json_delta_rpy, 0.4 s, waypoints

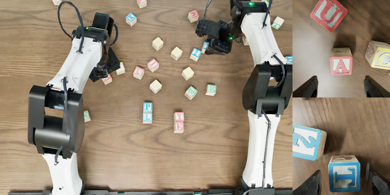R 525 -193 32, 9 34 -94, 97 -25 0, 48. L 404 175 68, 7 -1 -100, 50 -86 4, 50. Camera 35 63 900, 32 -3 -95, -1 -100 3

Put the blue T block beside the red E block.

{"right": {"position": {"x": 2.3, "y": 1.7, "z": -6.6}, "rotation": {"roll": 0.9, "pitch": -0.3, "yaw": 0.5}}, "left": {"position": {"x": -0.2, "y": -0.1, "z": 0.0}}}
